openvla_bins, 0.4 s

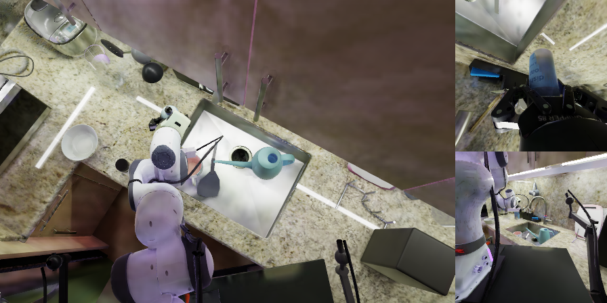R -209 -132 1289, -8 -44 89, -99 12 -3, 66. Camera 1372, 0 -23 -97

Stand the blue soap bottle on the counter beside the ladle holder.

59 99 153 127 122 104 76
